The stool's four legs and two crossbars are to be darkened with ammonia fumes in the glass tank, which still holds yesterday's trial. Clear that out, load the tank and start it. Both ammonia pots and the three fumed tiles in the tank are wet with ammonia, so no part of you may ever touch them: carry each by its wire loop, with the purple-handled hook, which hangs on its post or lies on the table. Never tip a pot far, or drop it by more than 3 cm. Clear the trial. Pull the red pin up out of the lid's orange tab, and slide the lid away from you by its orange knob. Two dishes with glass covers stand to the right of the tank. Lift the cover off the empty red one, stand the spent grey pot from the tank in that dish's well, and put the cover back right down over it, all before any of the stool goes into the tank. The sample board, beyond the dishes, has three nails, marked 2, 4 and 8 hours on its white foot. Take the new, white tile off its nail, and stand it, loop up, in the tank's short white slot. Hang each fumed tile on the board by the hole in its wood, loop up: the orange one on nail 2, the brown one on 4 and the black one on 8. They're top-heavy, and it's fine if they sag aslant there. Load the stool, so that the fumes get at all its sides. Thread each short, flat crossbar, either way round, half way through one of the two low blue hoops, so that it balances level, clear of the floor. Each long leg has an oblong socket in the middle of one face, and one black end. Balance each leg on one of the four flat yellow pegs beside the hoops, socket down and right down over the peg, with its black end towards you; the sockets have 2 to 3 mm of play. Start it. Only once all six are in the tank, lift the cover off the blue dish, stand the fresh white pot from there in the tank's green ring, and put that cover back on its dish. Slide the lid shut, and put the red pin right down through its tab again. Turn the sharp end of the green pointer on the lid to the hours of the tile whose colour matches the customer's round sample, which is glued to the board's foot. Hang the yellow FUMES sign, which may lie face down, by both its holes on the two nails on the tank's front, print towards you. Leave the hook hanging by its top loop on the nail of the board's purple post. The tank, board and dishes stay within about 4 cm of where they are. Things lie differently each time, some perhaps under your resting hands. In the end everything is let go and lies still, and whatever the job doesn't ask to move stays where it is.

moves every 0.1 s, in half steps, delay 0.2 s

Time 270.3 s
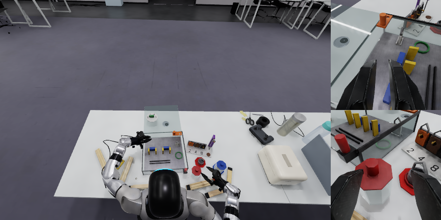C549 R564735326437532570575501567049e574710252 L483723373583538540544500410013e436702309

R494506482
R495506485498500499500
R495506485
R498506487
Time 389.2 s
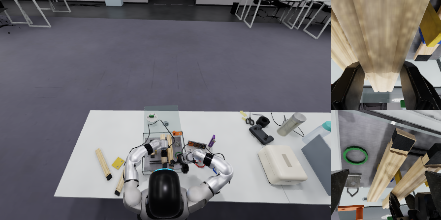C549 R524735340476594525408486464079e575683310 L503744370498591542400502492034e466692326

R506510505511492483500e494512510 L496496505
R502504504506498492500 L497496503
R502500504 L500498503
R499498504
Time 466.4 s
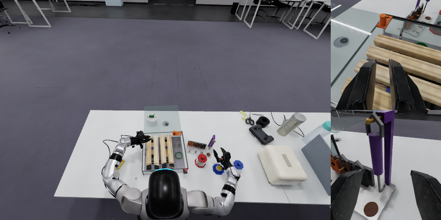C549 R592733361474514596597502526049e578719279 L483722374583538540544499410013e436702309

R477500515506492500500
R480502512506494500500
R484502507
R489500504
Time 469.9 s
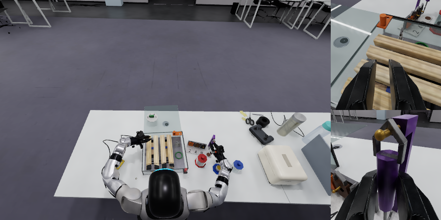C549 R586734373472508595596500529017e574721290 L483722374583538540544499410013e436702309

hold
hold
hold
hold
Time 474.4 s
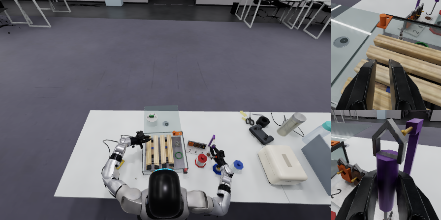C549 R584732364471509595596501529017e575721278 L483722374583538540544499410013e436702309

R509468458498526499490
R515464442501530498490
R515460436504530498490
R519464440504526498490
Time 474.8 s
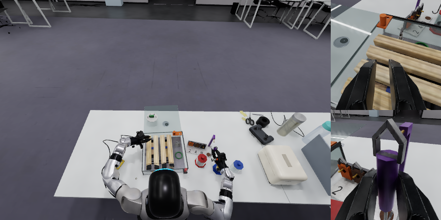C549 R585729358481511598598501519017e576720270 L483722374583538540544499410013e436702309

R518462439504524498490
R520462433504526498490
R520466433504526498490
R511472459503516497490
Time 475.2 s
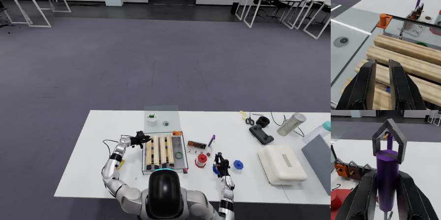C549 R589725346498511599600501502017e572718257 L483722374583538540544499410013e436702309

R510482467503518497490
R511492462500524497490
R511496459498526499490
R507506477500514497490
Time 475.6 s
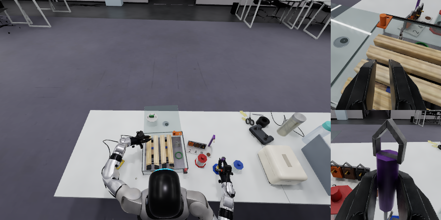C549 R591721338511509599599501488017e568716249 L483722374583538540544499410013e436702309

R503516490500506497490
R504524495
R501526496
R501524496
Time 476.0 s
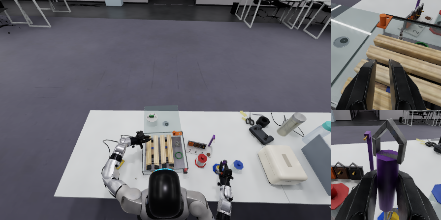C549 R592721334520509598598501480017e564717246 L483722374583538540544499410013e436702309

R500522497
R500522497
R498518496
R500512494
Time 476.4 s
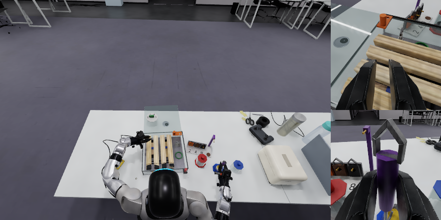C549 R592725334520509598598501480017e563718247 L483722374583538540544499410013e436702309

R498508496
R500506497
R500506497
R501504496
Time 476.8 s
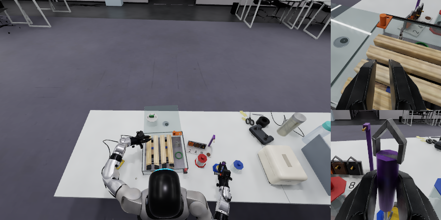C549 R592726334520509598598501480017e562719247 L483722374583538540544499410013e436702309

R501504496
hold
hold
hold
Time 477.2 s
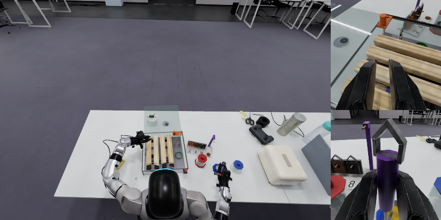C549 R592726334520509597598500479017e562719247 L483722374583538540544499410013e436702309

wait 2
R503500503
R503500505
R508500509
R510498513
R512500513
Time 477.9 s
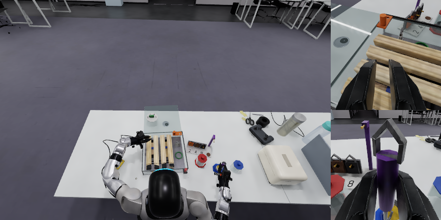C549 R593727334521509597598500479017e563719247 L483722374583538540544499410013e436702309

R512498513
R514498512
R512498513
R511496509
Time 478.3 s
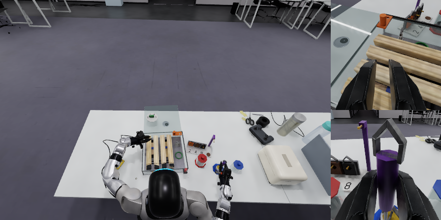C549 R594727336520510597598500479017e564719249 L483722374583538540544499410013e436702309

R506492505
R503484503
R500478503
R500472503
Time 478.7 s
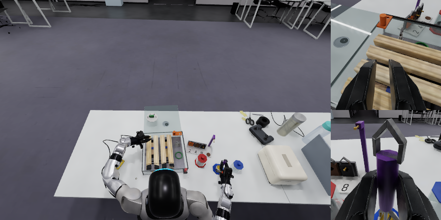C549 R596727337520510597598500479017e566719250 L483722374583538540544499410013e436702309

R500472503
R502460501
R500448500
R500458500
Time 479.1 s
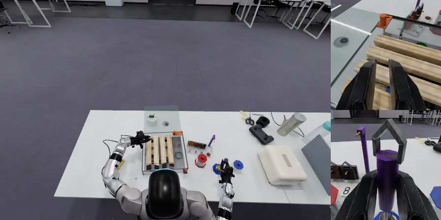C549 R596723337520510597598500480017e567718250 L483722374583538540544499410013e436702309

R500474503
R502490501
R500492503
R500492503
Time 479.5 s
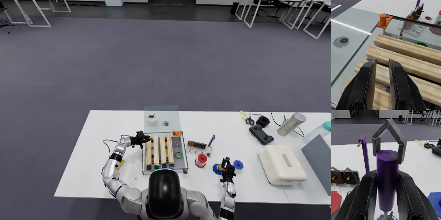C549 R596718337520510597598500480017e569715250 L483722374583538540544499410013e436702309

R502492501
R502494501
R500496503
hold
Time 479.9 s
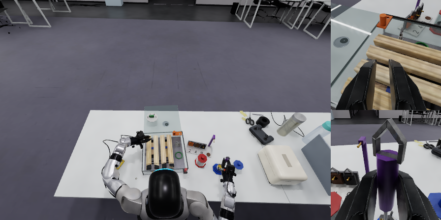C549 R596717337520510597598500479017e569715250 L483722374583538540544499410013e436702309

hold
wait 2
R500476500
R500450500
R498432499
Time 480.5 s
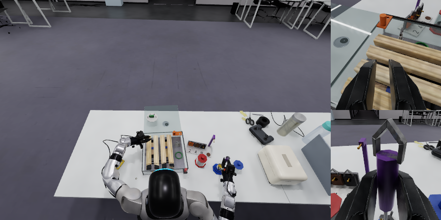C549 R596717338520510597598500480017e569715250 L483722374583538540544499410013e436702309

R501428498
R498418509502496504490
R494408519502490507490
R481406528504484511490
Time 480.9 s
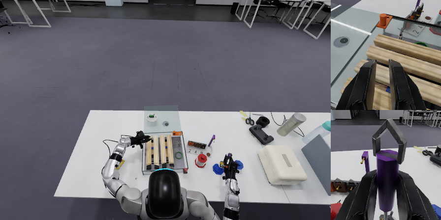C549 R595705338519510598598499481017e574709251 L483722374583538540544499410013e436702309

R474412530502484513490
R457424535504484511490
R448432537504484511490
R442448534504484511490
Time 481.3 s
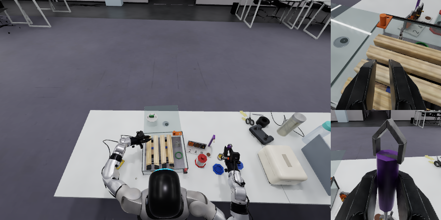C549 R589689344507510599600503492017e581699257 L483722374583538540544499410013e436702309

R441458532503486508490
R456472523503490508490
R452476522505490507490
R447480525503488505490
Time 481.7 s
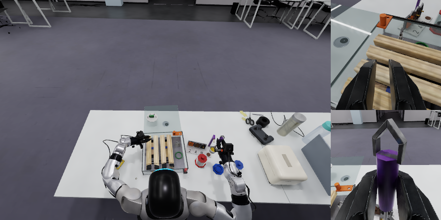C549 R577681351495509599600506504017e584693264 L483722374583538540544499410013e436702309

R448482524503488505490
R459488520503492505490
R464490517502494504490
R464492517500494503490e504530551
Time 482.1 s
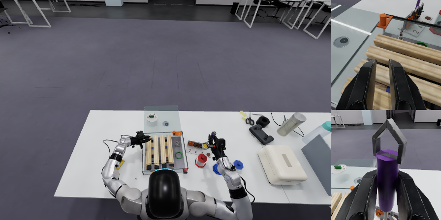C549 R566678355486508599599507514017e586690270 L483722374583538540544499410013e436702309

R467504517497494503490e503534555
R462522520490494502490
R455532522486494501490
R442524522492490501490
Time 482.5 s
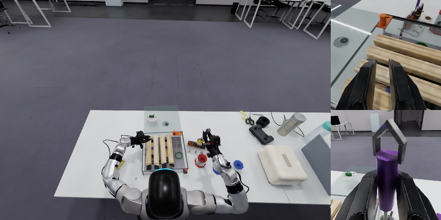C549 R558674357479502598598507521017e586694279 L483722374583538540544499410013e436702309

R432528521492488501490
R448528518492490501490
R449532514493490499490
R446540514497490497490
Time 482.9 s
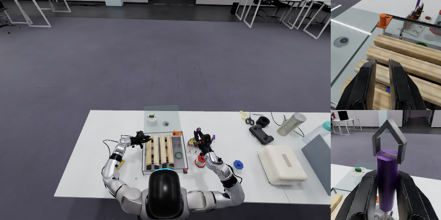C549 R546678360471504595595507529017e586695286 L483722374583538540544499410013e436702309

R450532512500490497490e491518532
R460544510501490498490e489536528
R462558507501490496490
R469554505501492493490
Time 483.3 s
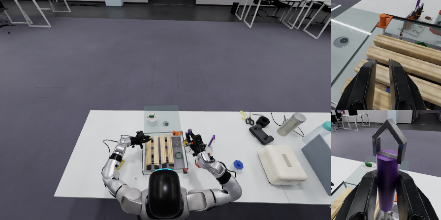C549 R536684361463507593593506537017e584697291 L483722374583538540544499410013e436702309

R475552502504492493490
R482562500504492495490
R487556500504492495490
R491550498507492495490
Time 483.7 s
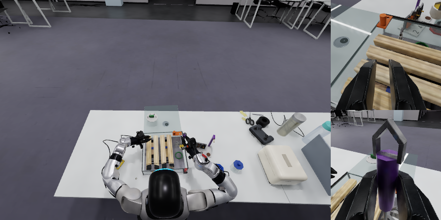C549 R531696361458510590591505542017e583704292 L483722374583538540544499410013e436702309

R495550496507494495490
R500550497507496495490
R500526500508496497490
R500520503507498498490
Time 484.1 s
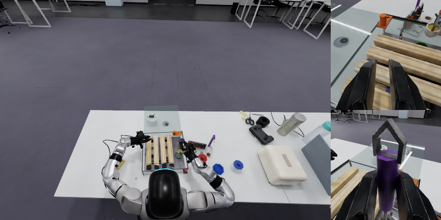C549 R529708360454511588589503546017e581711287 L483722374583538540544499410013e436702309

R497520503
R497524503
R497514503
R499510504
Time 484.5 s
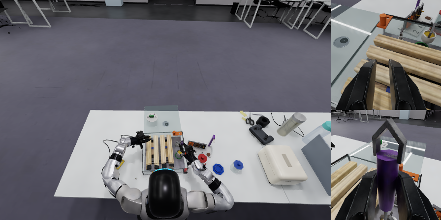C549 R529713360453511588588501547017e580714284 L483722374583538540544499410013e436702309

R497510503
R497512503
R496512502
R497512503
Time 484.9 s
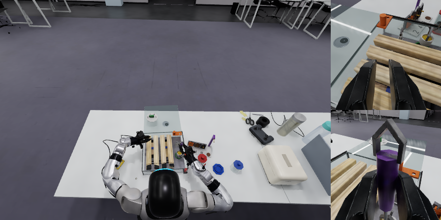C549 R529716360453510588588501547017e579716283 L483722374583538540544499410013e436702309

R497510500
R497504500
R496498502
R496494502
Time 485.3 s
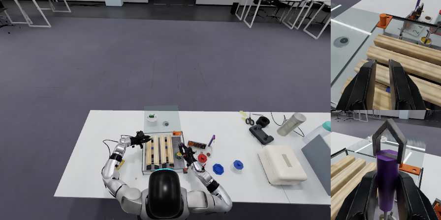C549 R530719360454511588588501547017e579717282 L483722374583538540544499410013e436702309

R496494502
R496494502
R496494502
R496494502
R497496500
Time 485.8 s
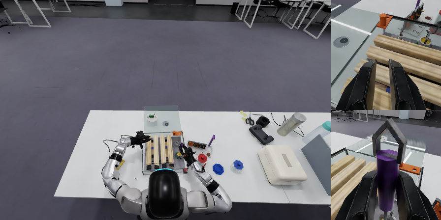C549 R530719360453510588588501547017e579717282 L483722374583538540544499410013e436702309

hold
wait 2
R498502499
R498506499
R500508500
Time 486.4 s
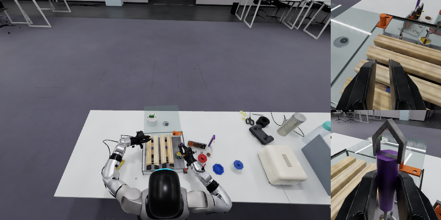C549 R529719360453509588588500547017e578717283 L483722374583538540544499410013e436702309

R502512501
R502512501
R502512501
R503514500
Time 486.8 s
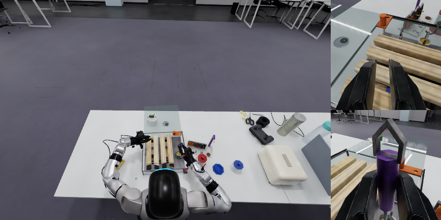C549 R529719360453509588588500547017e578718282 L483722374583538540544499410013e436702309

R503514500
R503514500
R500514500
R501518498
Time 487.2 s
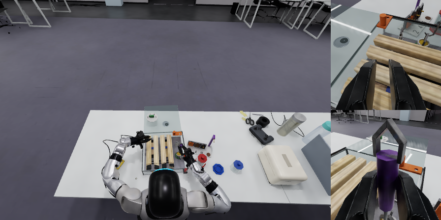C549 R529721360453509588588500547017e578719282 L483722374583538540544499410013e436702309

R501522498
R503524500
R502526501
R501518496
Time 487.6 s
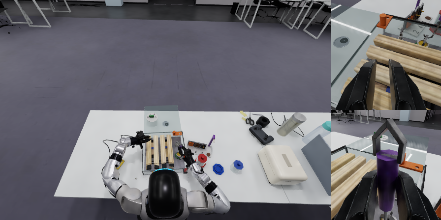C549 R529723360453508588588500547017e577720281 L483722374583538540544499410013e436702309

R501512493
R500506484
R500504479
R498502477
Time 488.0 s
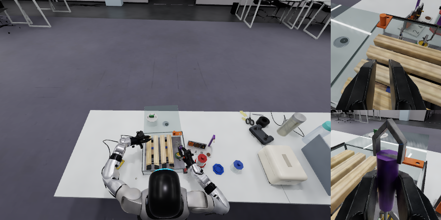C549 R529726359453509588588500547017e576720280 L483722374583538540544499410013e436702309

R500500487
R499500489
R502502486
R501502483
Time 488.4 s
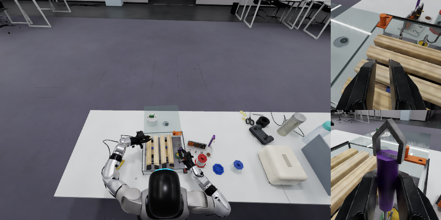C549 R528726356453509588588501548017e577720277 L483722374583538540544499410013e436702309

R501500483
R501500490
R500500494
hold
